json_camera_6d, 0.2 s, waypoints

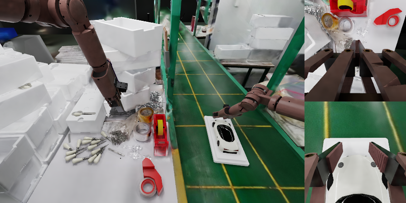R 418 97 901, 8 26 96, 99 7 -11, 50. L -121 25 544, 11 63 77, 5 77 -64, 0. Base. Camera 675, 0 -79 -61
{"right": {"position": [0.418, 0.097, 0.901], "rotation": [0.100, -0.964, 0.248, 0.991, 0.075, -0.107], "gripper": 0.050}, "left": {"position": [-0.121, 0.025, 0.544], "rotation": [0.993, -0.106, -0.055, 0.046, 0.768, -0.639], "gripper": 0.000}, "base": [0.000, 0.000, 0.000]}

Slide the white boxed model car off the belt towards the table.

{"right": {"position": [0.415, 0.105, 0.892], "rotation": [0.108, -0.956, 0.272, 0.991, 0.080, -0.110], "gripper": 0.051}, "left": {"position": [-0.121, 0.025, 0.544], "rotation": [0.993, -0.106, -0.057, 0.046, 0.768, -0.639], "gripper": 0.000}, "base": [0.000, 0.000, 0.000]}
